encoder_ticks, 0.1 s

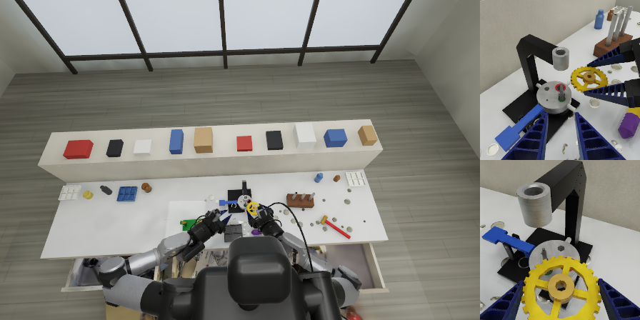R joints -9 -40 45 -120 17 36 -40, 401 -71 113, 81 42 -41, 47 -88 1, 76. L joints -25 72 -58 -129 -21 19 16, 361 65 187, 61 -70 -38, -76 -65 0, 30. Camera 31 19 1317, 49 -2 -87, -5 -100 0
1942,1589,2560,687,2241,2457,1587,76,1764,2862,1392,576,1809,2259,2225,30

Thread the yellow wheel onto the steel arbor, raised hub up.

1890,1603,2572,694,2179,2475,1549,35,1764,2862,1392,576,1809,2259,2225,30
